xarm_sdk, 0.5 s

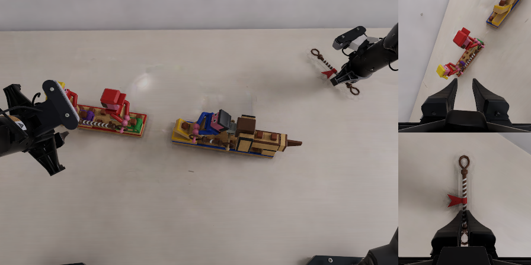R 517 -404 32, 31 10 -94, 47 -88 6, 7. L 288 276 187, 57 -6 -82, -76 -42 -49, 33. Camera -4 8 698, 47 -1 -88, -2 -100 0
right.set_servo_cartesian([516.7, -404.5, 32.3, 176.2, -18.8, 29.6])
right.set_gripper_position(61)
left.set_servo_cartesian([288.4, 275.8, 186.8, -148.9, -16.8, -70.9])
left.set_gripper_position(281)

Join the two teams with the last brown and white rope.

right.set_servo_cartesian([478.8, -288.8, 90.8, 159.1, -7.3, 37.7])
right.set_gripper_position(0)
left.set_servo_cartesian([288.4, 275.8, 186.6, -148.9, -16.8, -70.9])
left.set_gripper_position(289)
